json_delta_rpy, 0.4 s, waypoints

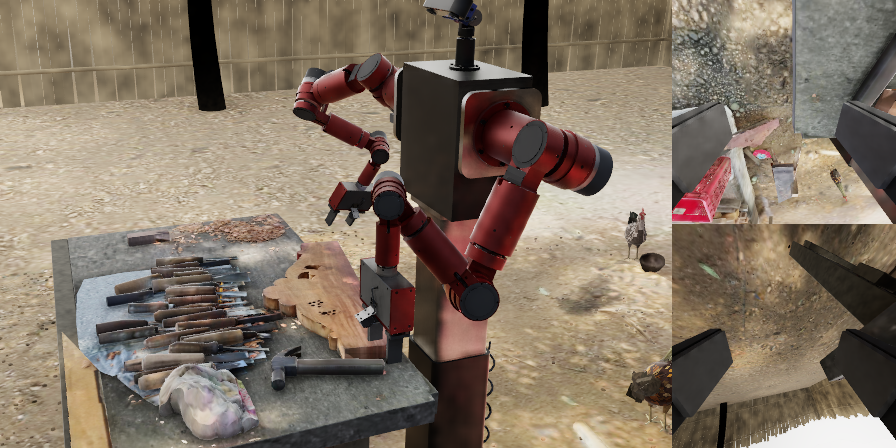R 57 -658 3, 35 -37 -86, 92 32 23, 78. L 378 430 166, 0 -1 -100, -1 -100 1, 78. Camera 910 1612 876, -33 -88 -34, -94 35 0

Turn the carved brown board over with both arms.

{"right": {"position": {"x": -22.3, "y": 113.2, "z": -58.9}, "rotation": {"roll": 2.6, "pitch": -8.4, "yaw": 21.1}}}
